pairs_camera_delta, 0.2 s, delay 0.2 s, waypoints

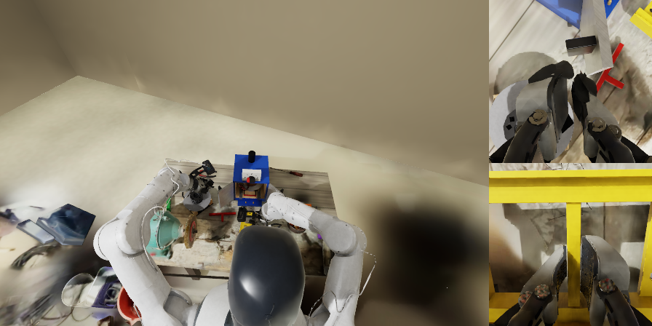R 42 325 1115, -42 56 71, 14 -73 66, 11. L -167 120 1069, 56 19 80, 55 65 -53, 0. Camera 1106, 2 -65 -76

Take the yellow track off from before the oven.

R: position x=+5 y=+25 z=-19 rotation rx=-1.8 ry=+1.2 rz=+1.5 grip=-11 | L: position x=+0 y=+0 z=+0 rotation rx=+0.0 ry=+0.5 rz=+0.2
